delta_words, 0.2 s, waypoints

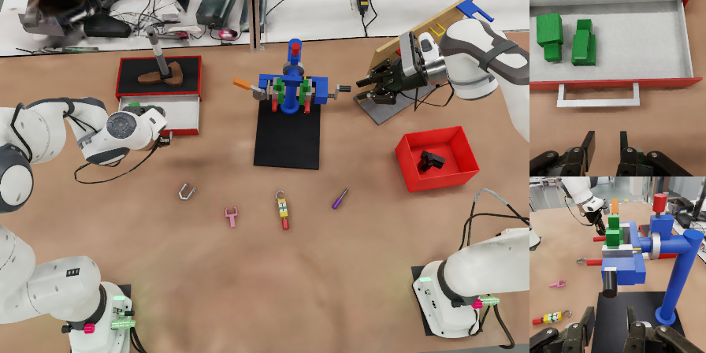R 261 912 671, -84 54 6, 7 0 100, 39. L -379 1178 647, -3 93 36, 100 2 1, 30. Camera 1267, -1 91 41, 100 1 0

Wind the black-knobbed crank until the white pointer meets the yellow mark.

R near 1 tipaway 0 close 1 L left 19 down 10 away 2 tipnear 1 ccw 1 tipright 2 close 1
